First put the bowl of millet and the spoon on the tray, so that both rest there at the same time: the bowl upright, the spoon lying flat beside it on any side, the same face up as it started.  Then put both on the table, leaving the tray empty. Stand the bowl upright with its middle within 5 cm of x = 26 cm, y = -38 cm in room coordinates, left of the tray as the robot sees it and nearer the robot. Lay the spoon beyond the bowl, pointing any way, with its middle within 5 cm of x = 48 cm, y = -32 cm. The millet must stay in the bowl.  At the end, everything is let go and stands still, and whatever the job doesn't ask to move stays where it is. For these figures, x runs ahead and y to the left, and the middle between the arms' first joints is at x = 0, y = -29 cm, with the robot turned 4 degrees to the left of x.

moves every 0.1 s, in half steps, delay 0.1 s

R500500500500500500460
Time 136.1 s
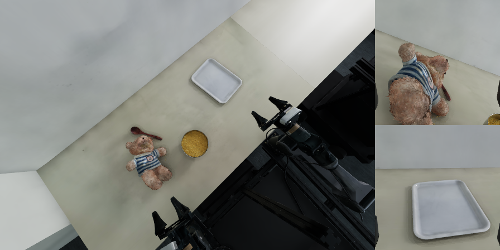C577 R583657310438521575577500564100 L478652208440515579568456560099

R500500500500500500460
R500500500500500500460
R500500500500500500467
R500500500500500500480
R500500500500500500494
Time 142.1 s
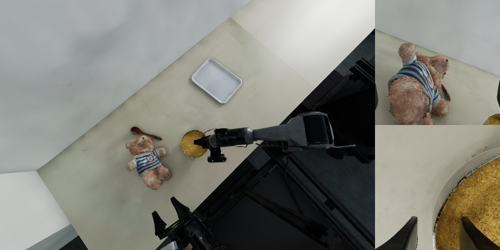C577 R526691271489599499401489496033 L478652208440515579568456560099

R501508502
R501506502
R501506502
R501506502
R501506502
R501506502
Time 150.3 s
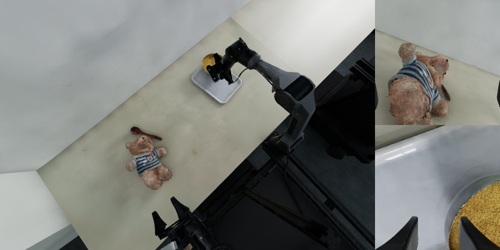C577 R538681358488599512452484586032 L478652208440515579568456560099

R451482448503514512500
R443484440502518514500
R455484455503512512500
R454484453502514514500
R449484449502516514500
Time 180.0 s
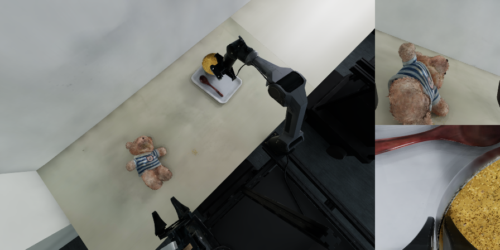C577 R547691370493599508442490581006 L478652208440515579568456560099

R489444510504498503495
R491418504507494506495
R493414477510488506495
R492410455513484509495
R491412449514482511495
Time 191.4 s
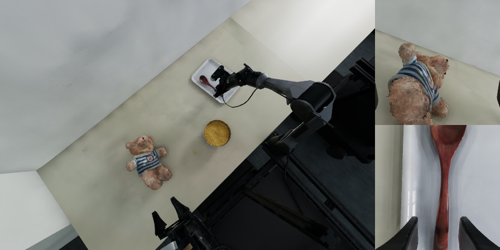C577 R543693348472593523564500577032 L478652208440515579568456560099

R498494510
R498494510
R498494510
R498494510
R498492510
R498494510
R497494508
R496496506
R498496505
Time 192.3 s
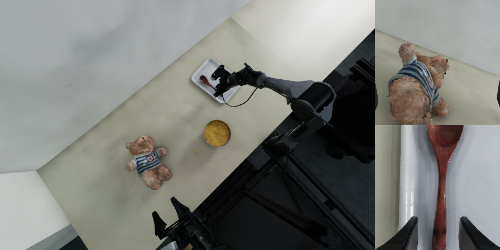C577 R543692348472593524564500576032 L478652208440515579568456560099

R497498504
R497498504
R497498504
R497498504
R497498504
R497496504
R499498503
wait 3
R493508508
R487518515
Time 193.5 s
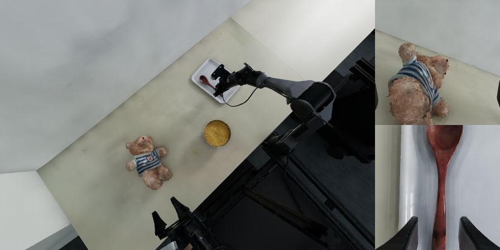C577 R542692349471593524565500576032 L478652208440515579568457560099

R483528519500502500500
R483532517
R484528514
R487522510
R489518505501502502500
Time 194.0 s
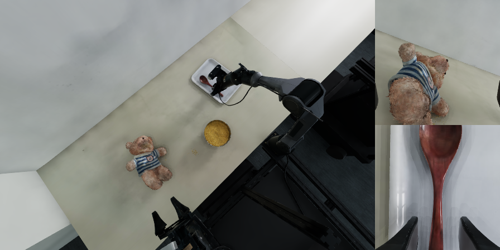C577 R540699352472593524565500576032 L478652208440515579568457560099

R492516502
R495516498
R496514495
R499516494
R500520491
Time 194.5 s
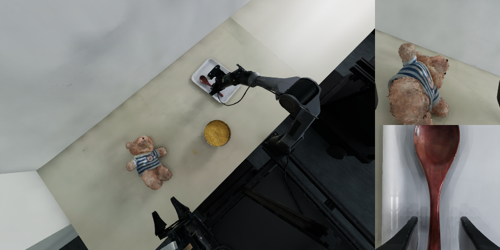C577 R539701354471592526566500575032 L478652208440515579568457560099

R500518491
R502514490
R501512488
R501508488
R503508488
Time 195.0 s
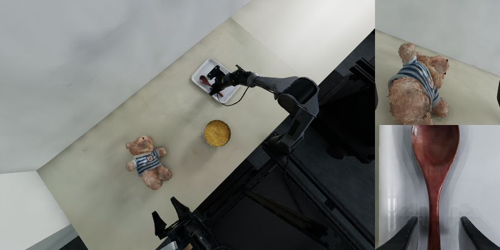C577 R539702354471592526567500574032 L478652208440515579568457560099

R503508488
R503508488
R501508488
R501508488
R502506490
R501504493
R501504493
R501504493
R501504493
R501504493
R501504493
R498504492
R498504492
R501504493
R501504493
R501504493
R501504493
R501504493
R501504493
R500504491
R499504494
R500502496
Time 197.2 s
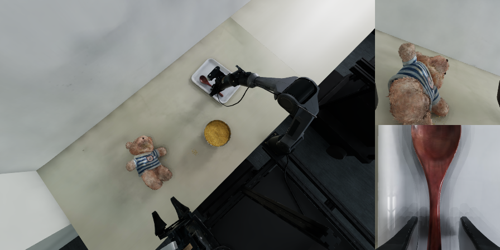C577 R539703353471592525567500574032 L478652208440515579568457560099

hold
hold
R499500498499500498467
R499500498499500498467
R499500498500500500482
R502500499500500500491
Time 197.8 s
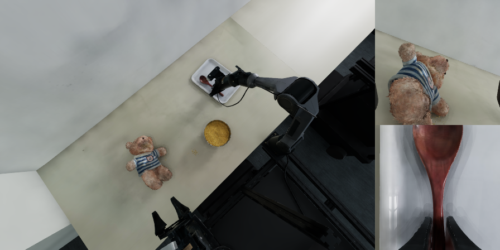C577 R539703353471592525567500574010 L478652208440515579568457560099

R502500499500500500491
R502500499501500497491
R500486500
R500472500
R490450487500498500491
R476430478500494500491
R456432463501492502491
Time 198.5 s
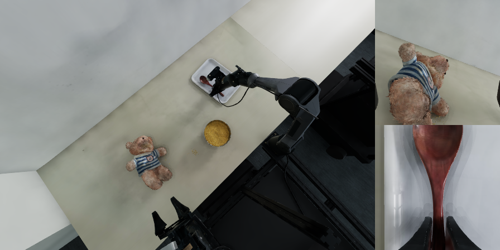C577 R538699351472593524566500575010 L478652208440515579568457560099

R442446452500490500491
R442460448502490499491
R441472446502490499491
R440476447502490499491
R440478448503490501491
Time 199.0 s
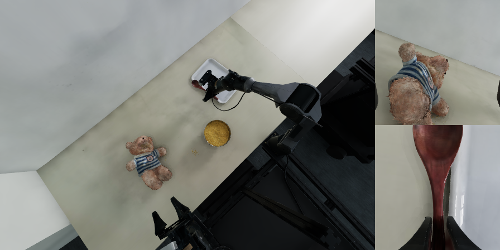C577 R526693340470593522560500580010 L478652208440515579568457560099

R440484447502490499491
R439490445500490500491
R441494446499490498491
R441498444501490497491
R441500444501490497491
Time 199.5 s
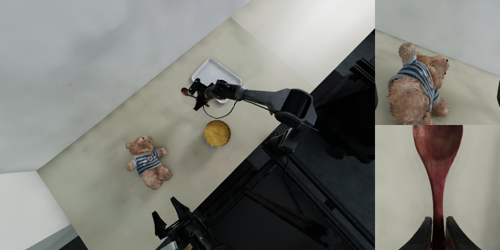C577 R512692328467592520553500585010 L478652208440515579568457560099

R441500446501490497491
R442508448501490497491
R447514452501492497491
R454516458501492497491
R470510474
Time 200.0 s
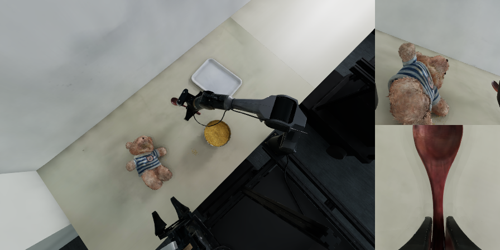C577 R500695317466592517546500589010 L478652208440515579568457560099

R482516484
R487520491502498499491
R489524496
R486520498
R487516501
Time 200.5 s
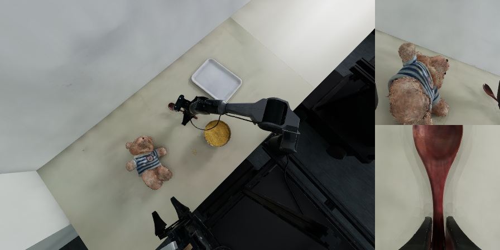C577 R498700314467593516544500590010 L478652208440515579568457560099

R492512502
R494510505
R495506504
R497510504
R499514503
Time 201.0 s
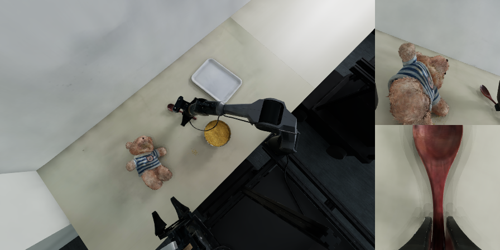C577 R497703314466593517544500590010 L478652208440515579568457560099

R501512502
R501508502
R501504502
R503504501
R503504501
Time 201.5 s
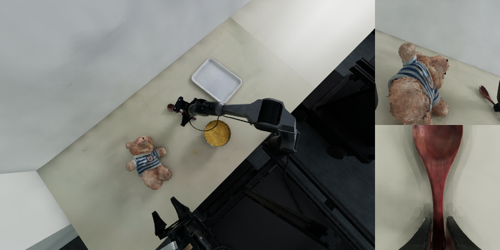C577 R497704314466592517544500590010 L478652208440515579568457560099

R503502501
R503504501
R503504501
R503502501
R503502501
R503502501
R503502501
R503502501
R503502501
R503502501
R503502501
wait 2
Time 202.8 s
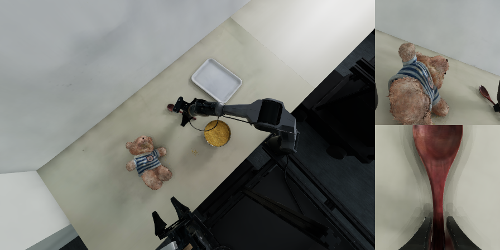C577 R497704314466592517544499590010 L478652208440515579568457560099

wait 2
R503502501499498498536
R501500502499498498536
R500498500500498500525
R499494498500500500506
R499480498
R497466499
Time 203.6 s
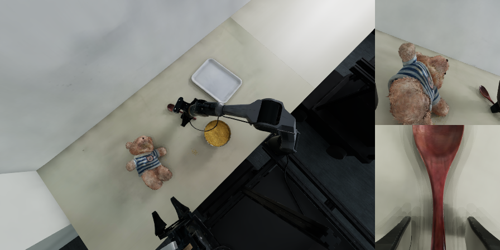C577 R497705314467593517543499590044 L478652208440515579568457560099

R499438498
R499408498
R513380494
R530370488501498506500
R542384480
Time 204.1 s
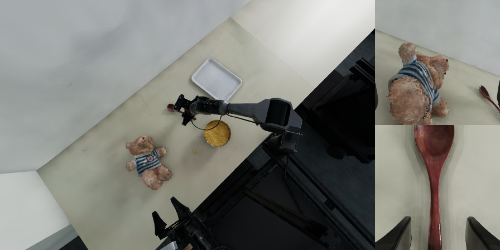C577 R500690313467593518544498590044 L478652208440515579568457560099

R549404477
R542434480
R533450485
R517466490
R507476492
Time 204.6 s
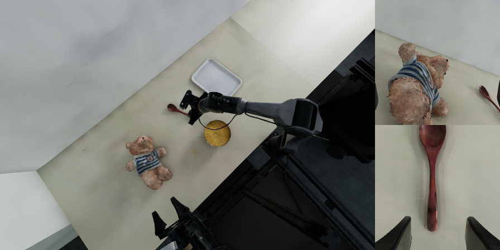C577 R507678311467593518543498590044 L478652208440515579568457560099

R501482493
R502484495
R500484496
R500484496
R499484494
R499484494
R499484494
R500484496
R500484496
R500486496
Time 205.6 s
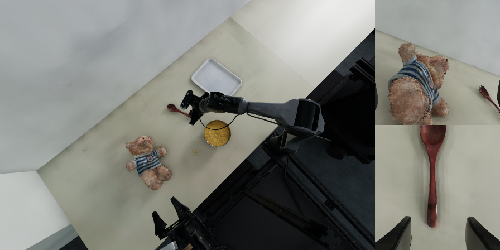C577 R508677310467593518543498590044 L478652208440515579568457560099

R500488496
R499490498
R499490498
R499490498
R498490496
R500490496
R499490498
R499490498
R499492498
R499492498
R499492498
R499492498
R499492498
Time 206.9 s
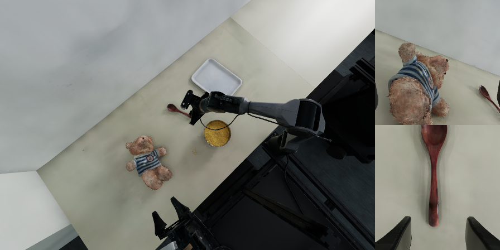C577 R508676310466593517543499590044 L478652208440515579568457560099

R500496500
R498498501
hold
hold
hold
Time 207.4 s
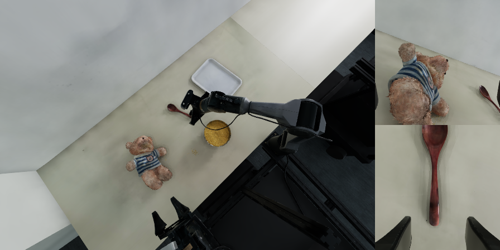C577 R508676310466593517543499590044 L478652208440515579568457560099

hold
hold
hold
hold
hold
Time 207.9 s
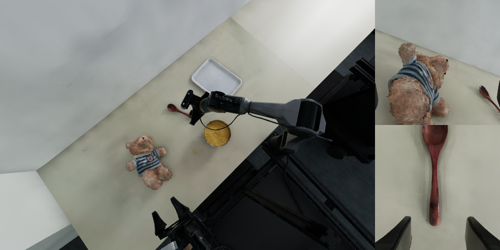C577 R508676310466593517543499590044 L478652208440515579568457560099

hold
hold
hold
hold
hold
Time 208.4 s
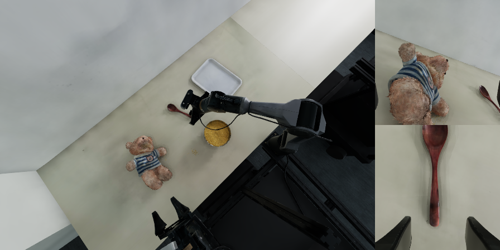C577 R508676310466592517543499590044 L478652208440515579568457560099

done
